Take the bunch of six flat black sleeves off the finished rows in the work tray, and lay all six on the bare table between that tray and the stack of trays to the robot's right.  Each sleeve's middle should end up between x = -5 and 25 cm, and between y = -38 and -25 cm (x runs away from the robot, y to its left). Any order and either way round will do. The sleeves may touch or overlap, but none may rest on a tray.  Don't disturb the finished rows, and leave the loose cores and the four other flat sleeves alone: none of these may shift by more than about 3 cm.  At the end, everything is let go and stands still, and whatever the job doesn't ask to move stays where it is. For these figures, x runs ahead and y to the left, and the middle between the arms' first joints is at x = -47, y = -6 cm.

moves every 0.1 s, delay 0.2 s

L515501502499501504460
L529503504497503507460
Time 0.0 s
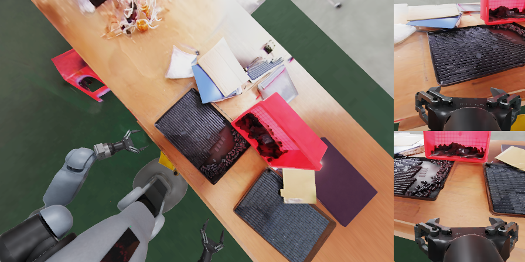C584 R534683135545558568583500444103e423634038 L425683258574557536543500410104e324645159

L529497502499504504460e448460580
L523508497497505510470e450432610
L530507499496506512482
L535507500496508514491e504428644
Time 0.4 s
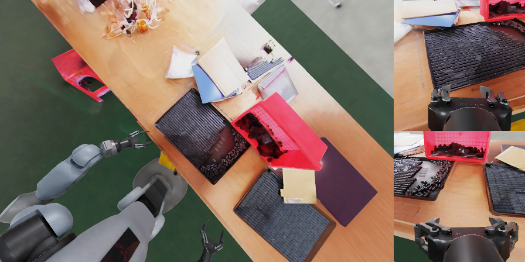C584 R534683135545558568583500444103e423634038 L434683261570564532542500409054e315633187

L534508502496507514500e530439624
L532507504497506514500
L533504507497506513500
L534503510497505512500
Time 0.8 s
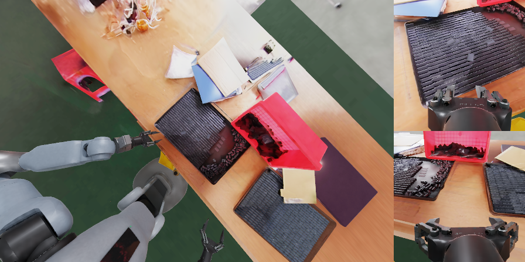C584 R534683135545558568583500444103e423634038 L449686261559578521533500406046e322603236

L531504515499505513500
L531507512498506514500
L534506509498505512500
L522503509499503507500
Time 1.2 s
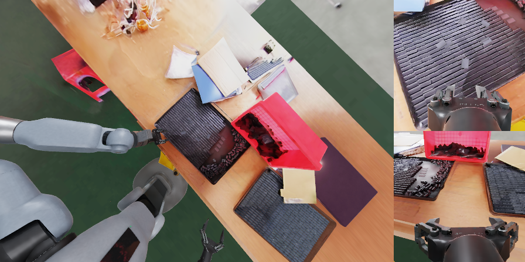C584 R534683135545558568583500444103e423634038 L462687263545589511526499403046e354571262

L518506507500501503500e539483503
L516510505500500502500e538485501
L514510504
L510510504499500502500
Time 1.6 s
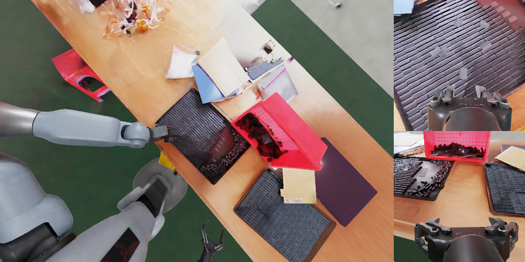C584 R534683135545558568583500444103e423634038 L472689265539591509523500403046e374562266

L511506503
L511504503e520494498
L508503502e519492497
L504504503501501501500
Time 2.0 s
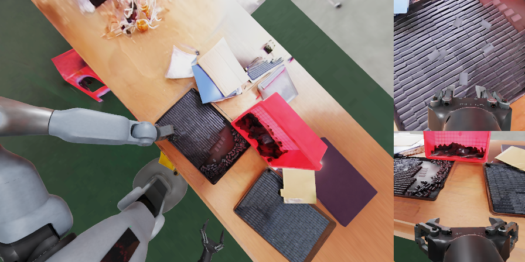C584 R534683135545558568583500444103e423634038 L476692266538592508523499403046e383560267

L504504503
L505504501500500501500
L506503501
L506501501
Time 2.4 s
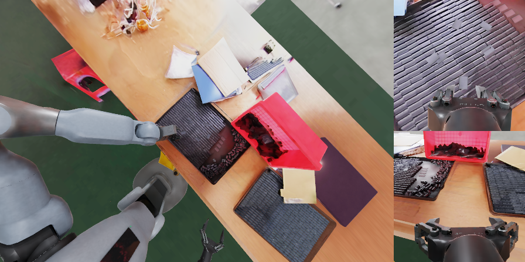C584 R534683135545558568583500444103e423634038 L477694266537593509522500403046e389559266

L503500500e508495498
L503499499e506494497
hold
hold
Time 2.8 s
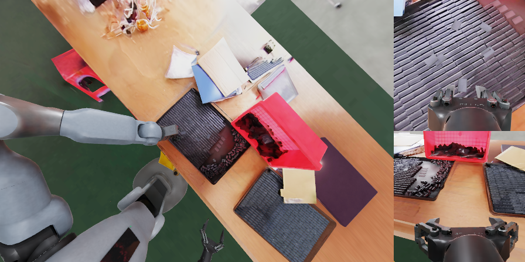C584 R534683135545558568583500444103e423634038 L479694266537592508522500402046e391559266

hold
hold
hold
hold
hold
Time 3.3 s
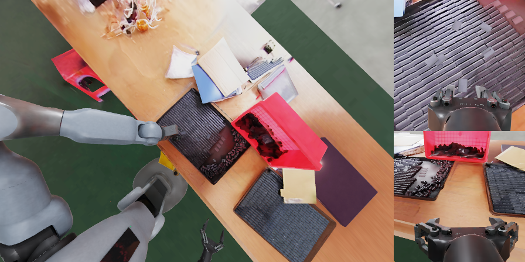C584 R534683135545558568583500444103e423634038 L479694266537592508522500402046e392558266

L501502501500501500500
L501504503500502500500
L501505504500502501500
L501505503500502501500
L502506502
L501507500
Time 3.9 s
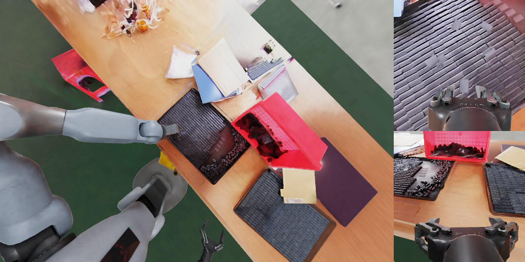C584 R534683135545558568583500444103e423634038 L479696268537593507520500402046e393559266

L500505499
L501504499
L501505500e506500499
L501505500e506500499
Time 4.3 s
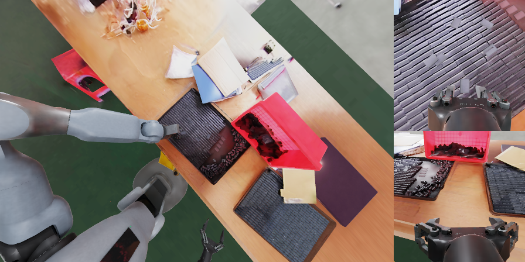C584 R534683135545558568583500444103e423634038 L479698268536593507519500402046e394560266

L499506500
L499507500
L499506500
L500506500
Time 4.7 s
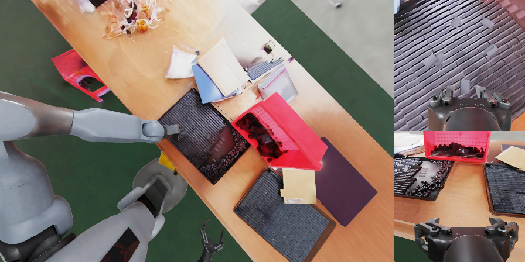C584 R534683135545558568583500444103e423634038 L479700268537593507519500402046e396560266

L500506500
L500506499
L500500500
L500500500500500500500
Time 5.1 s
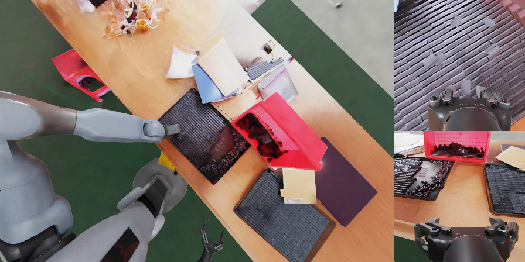C584 R534683135545558568583500444103e423634038 L480701268538592508519500402046e397561267

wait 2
L499502499
L499503499
L499502499
L499502499
L499502499
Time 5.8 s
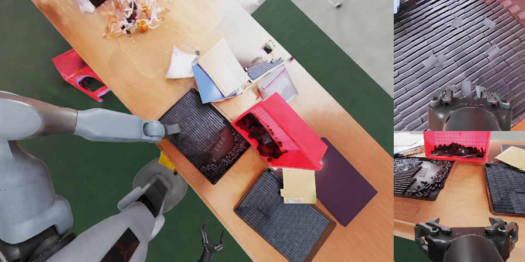C584 R534683135545558568583500444103e423634038 L480701269538592508519500402046e397561267

L499502499
L499502499
L499502499
L499502499
L499502499
L499502499500500500468
L499502499500500500468
L498503500500500501476
L498502500500500501493
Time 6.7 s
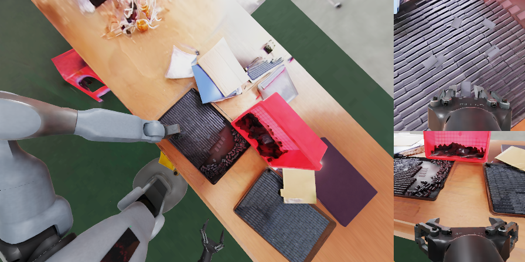C584 R534683135545558568583500444103e423634038 L481701268538592508520500402020e397561267

L498502499500500501495
L498502499500500501494
L498502499500500501494
L498488499500500501504
L498474500
L501478500
L501492499
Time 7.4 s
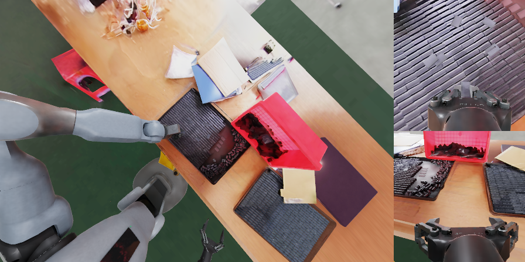C584 R534683135545558568583500444103e423634038 L480696269537593508520501402019e396559266

L498501497
hold
hold
L505494491
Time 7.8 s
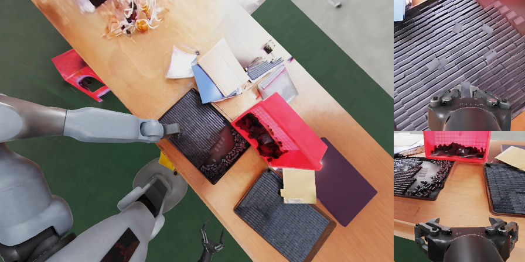C584 R534683135545558568583500444103e423634038 L480695268537593508520501402019e395557265

L511488483
L521487474500503498500
L525491470500504497500
L524496467500504498500
L524498466500504498500
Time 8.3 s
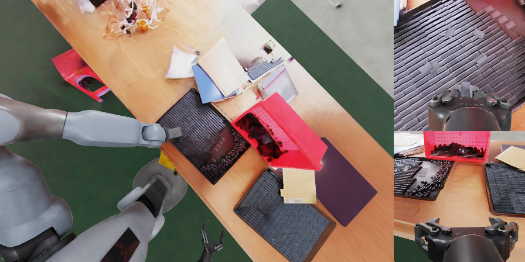C584 R534683135545558568583500444103e423634038 L485692261538592508519501402019e399556264

L525498467499504498500
L524499467499503498500
L525498468500503498500
L524499467500504498500
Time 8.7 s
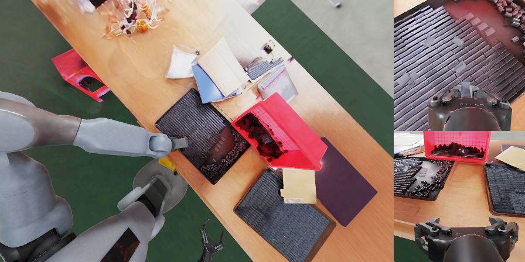C584 R534683135545558568583500444103e423634038 L494691249540591506515500401019e407556263

L524498467500504498500e520508497
L524498468500503498500e520510497
L525498467499503498500
L525498468499503498500
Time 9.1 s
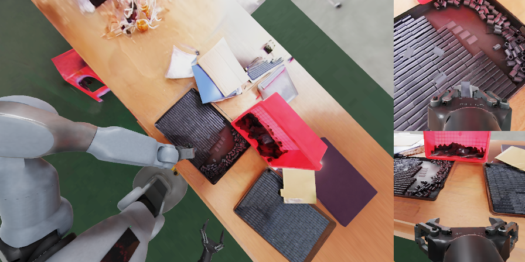C584 R534683135545558568583500444103e423634038 L503692237542591505511500401019e416558261

L525498470500503497500
L526498469500504497500
L525498469500503498500
L526497469500503498500
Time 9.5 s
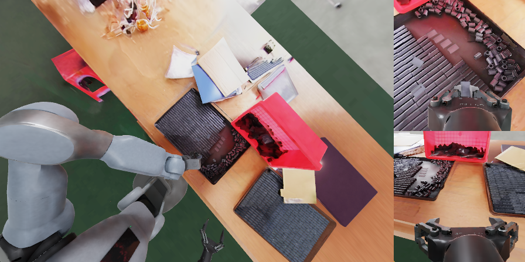C584 R534683135545558568583500444103e423634038 L512692223544590502506499400019e426561257

L526497469500503497500e518517496
L526497469500503497500e516521498
L524499467499503498500
L525497467499503498500
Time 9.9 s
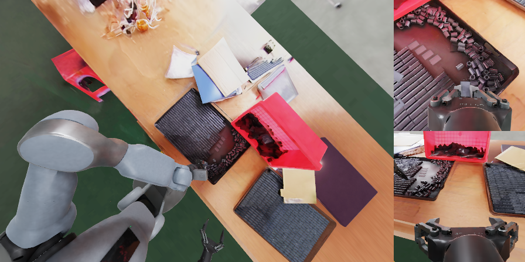C584 R534683135545558568583500444103e423634038 L520692213546589501503500400019e434565255

L525497469500503498500e517520493
L526497470500503497500e516525495
L525498468499502498500
L525497468499503498500
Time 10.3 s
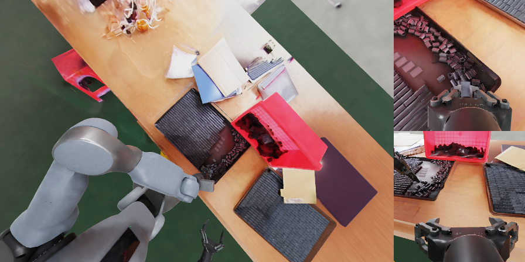C584 R534683135545558568583500444103e423634038 L530692200548588499498500400019e442573251

L526496468499503497500e516524491
L525497470500502498500e514530493
L524500467499502498500
L526499467499503497500
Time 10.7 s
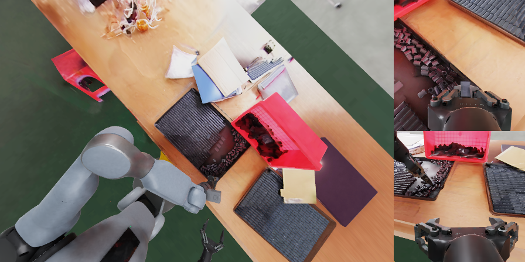C584 R534683135545558568583500444103e423634038 L537692190549587498495500400019e448579247

L525504471499503498500
L523507473499502498500e512537488
L516505483e504536497
L508512488
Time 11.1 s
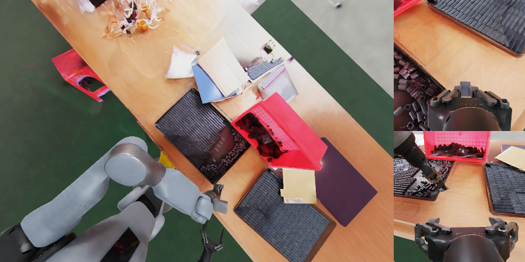C584 R534683135545558568583500444103e423634038 L547694178552585495490501401019e454589242

L509513493
L506516491499501500500
L505512492
L506508494
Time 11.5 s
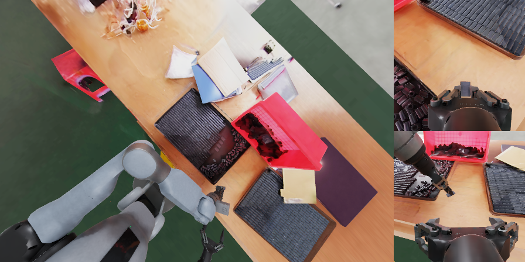C584 R534683135545558568583500444103e423634038 L549701175551586494489500401020e455603240

L505506495
L504504496
L504503496
L504503496
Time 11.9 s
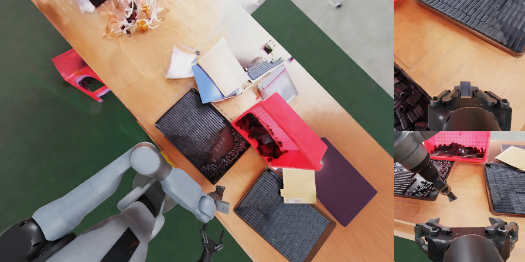C584 R534683135545558568583500444103e423634038 L549704173551586494489500401020e454611240

L504504496
L504503496
L503502497
L501501498
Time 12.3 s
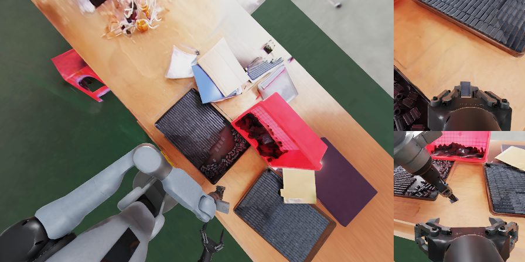C584 R534683135545558568583500444103e423634038 L550706173552585494489500401020e453616239

hold
hold
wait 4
L501498499500500499526
L501497499500500499526
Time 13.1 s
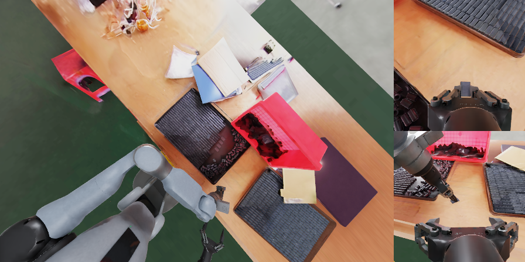C584 R534683135545558568583500444103e423634038 L551706172552585494489499401020e452617239

L499477505500500500520e502476508
L497458512500501501505e501458515
L499459526
L494475531502501500500
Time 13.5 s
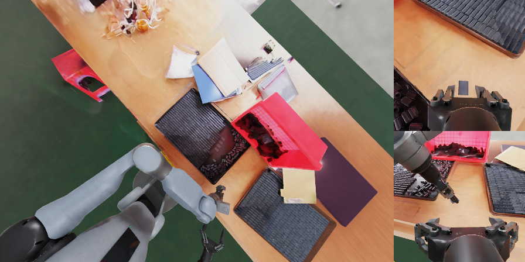C584 R534683135545558568583500444103e423634038 L550696175551586493489499401044e451610242

L491487533501501501500e489465518
L492490533500501501500e489460516
L491497540
L489501540501501502500
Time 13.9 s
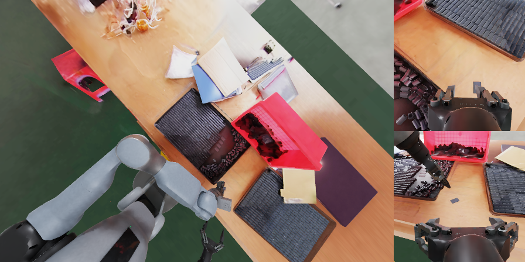C584 R534683135545558568583500444103e423634038 L547691188550586493488499401044e447598249

L489502537e486476512
L491500538501500502500e488471510
L490499540
L490500540502501501500
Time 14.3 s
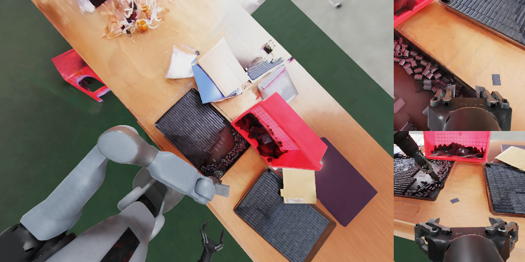C584 R534683135545558568583500444103e423634038 L543691200548588492486498401044e442590254

L489501540502501502500e487478507
L490500538e490473504
L492498542502500501500
L491500542
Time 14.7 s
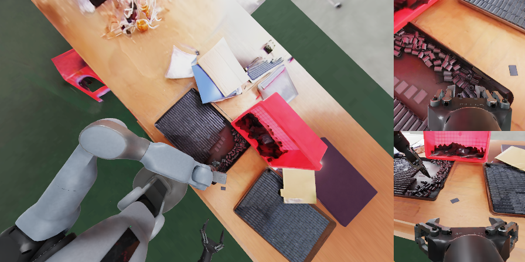C584 R534683135545558568583500444103e423634038 L539691216545589492484499401044e436582258

L490500540501500502500e490480502
L490500540e494475499
L492498543502500501500
L491500541501501502500
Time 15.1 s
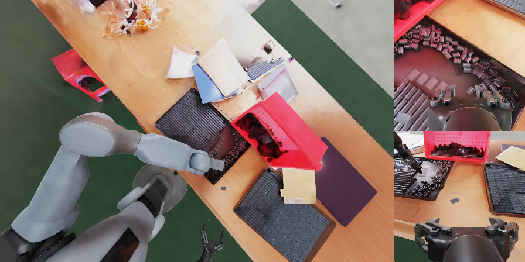C584 R534683135545558568583500444103e423634038 L535691228544590492484499401044e432577259

L490500542e495485499
L491499542501500501500e497482497
L491499543
L492499540502500502500
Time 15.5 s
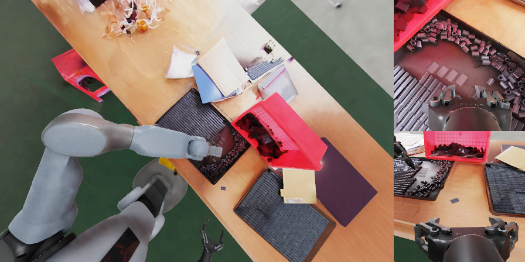C584 R534683135545558568583500444103e423634038 L531691244541591491482498402044e429571259

L490499542e499490498
L491498542501500501500e501489496
L491499542502500502500
L492500541
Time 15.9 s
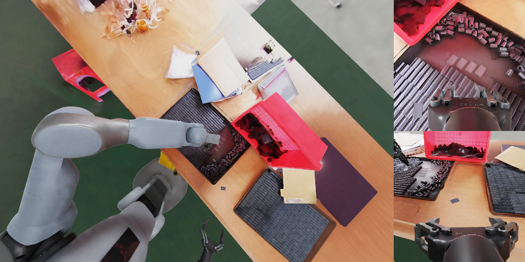C584 R534683135545558568583500444103e423634038 L527691259539592491481498402044e428568259

L491502540501500501500
L489506539501500501500
L493504528e505499497
L496509519e508501496
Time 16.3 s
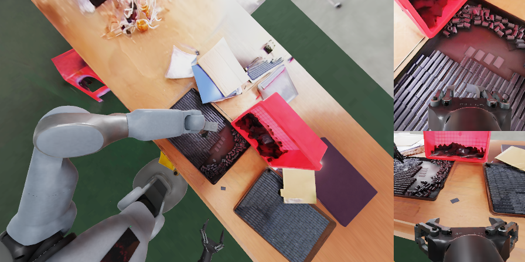C584 R534683135545558568583500444103e423634038 L524692271537592491480499402044e429568259

L497512515
L495515515
L496512513501500501500
L497509511
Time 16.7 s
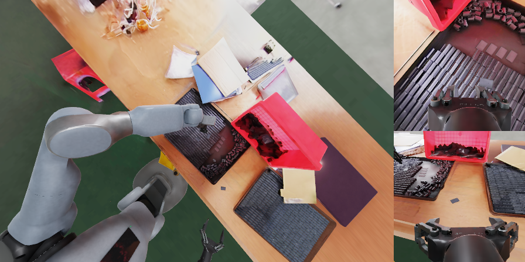C584 R534683135545558568583500444103e423634038 L523697277537592492480499402044e430571259

L498507509
L497506507
L497505507
L498505507
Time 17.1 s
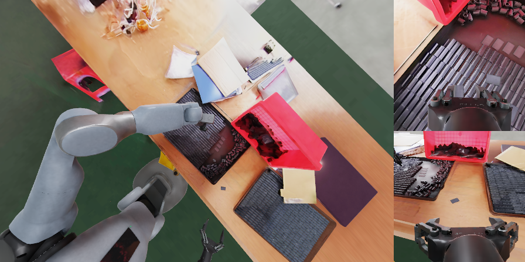C584 R534683135545558568583500444103e423634038 L522700279537593492481499402044e431573259

L498505507
L497505506
L497504505
L497504503
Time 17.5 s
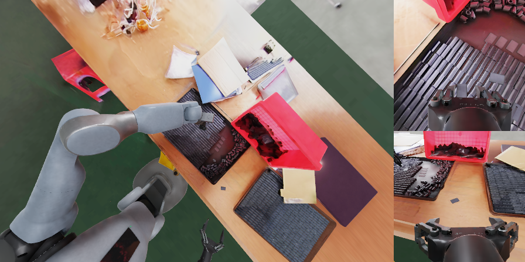C584 R534683135545558568583500444103e423634038 L522701281537592492481499402044e431575259

L496504502
L496504502
L496504501
L496504501
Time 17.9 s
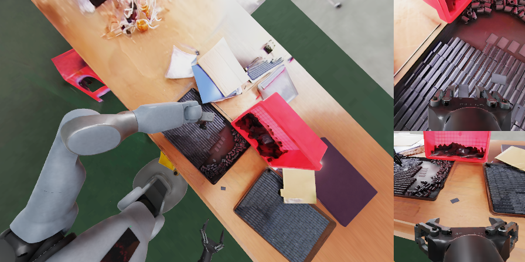C584 R534683135545558568583500444103e423634038 L522701282538592492481500402044e431575259

L496504501
L496504501
L496504501
L496504501500501501469
L496504501500501501469
L496504500500500501478
L496502500500500501494
L496501499500500501494
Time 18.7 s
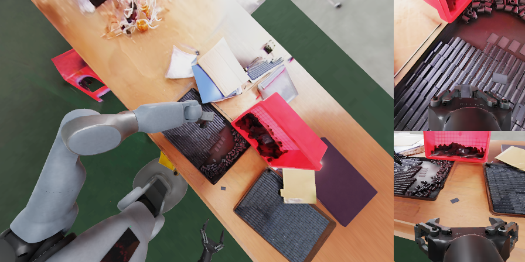C584 R534683135545558568583500444103e423634038 L522701282537592492480500402020e431575259

L496501499500500501494
L497487499500500501504
L497474500
L501476501
L502488502
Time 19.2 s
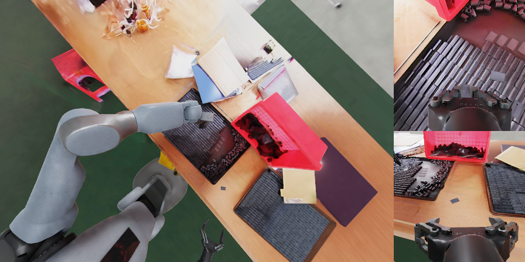C584 R534683135545558568583500444103e423634038 L521698281536593492480499402020e431573259

hold
L500498501
L500498501
L500498501
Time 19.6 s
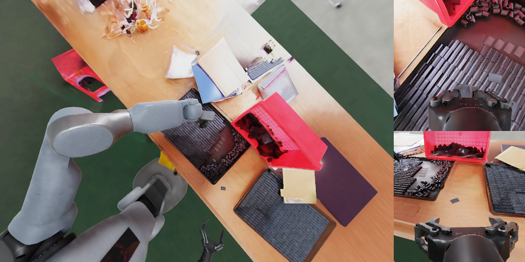C584 R534683135545558568583500444103e423634038 L521695282536593492480499402020e430570259

L500498501
L501498501
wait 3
L505493488
L510486475
L510488474499501499500
L512493470499501498500
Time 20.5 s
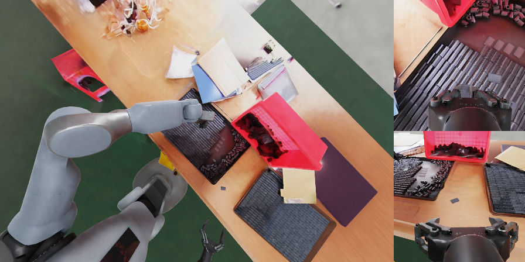C584 R534683135545558568583500444103e423634038 L522693279536593493481500402020e430569259

L512498468499499497500
L515498458498500497500
L514499458499501498500e508494493
L514499458499500498500e509494492
